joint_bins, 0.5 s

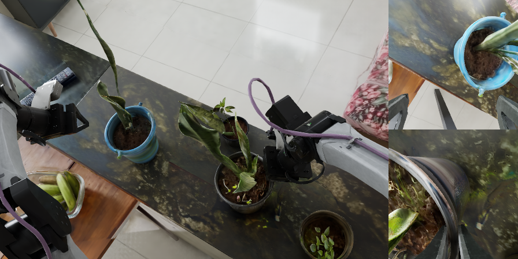R joints 37 116 88 -48 -19 35, 314 -3 105, -1 40 -92, 8 -91 -40, 9. L joints 31 112 110 -76 23 22, 386 466 227, 37 -23 -90, 6 -96 27, 79. Camera -37 6 947, 49 19 -85, 8 -98 -17

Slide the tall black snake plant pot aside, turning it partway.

121 140 147 101 120 78 0 128 128 128 128 128 128 227
